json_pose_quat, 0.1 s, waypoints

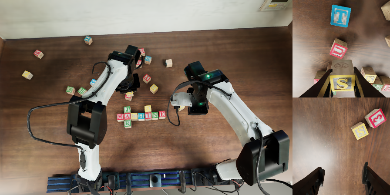R 270 -166 134, 0 -1 -100, 100 -6 0, 58. L 373 99 94, -2 1 -100, 16 -99 -1, 30. Camera 22 31 908, 36 -1 -93, -4 -100 -1
{"right": {"position": [0.270, -0.166, 0.134], "rotation": [0.003, 0.726, 0.687, -0.006], "gripper": 0.058}, "left": {"position": [0.373, 0.099, 0.094], "rotation": [0.005, -0.997, -0.080, 0.009], "gripper": 0.030}}

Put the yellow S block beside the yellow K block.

{"right": {"position": [0.270, -0.224, 0.140], "rotation": [0.002, 0.698, 0.716, -0.005], "gripper": 0.059}, "left": {"position": [0.369, 0.057, 0.112], "rotation": [-0.012, -0.998, -0.056, -0.016], "gripper": 0.014}}
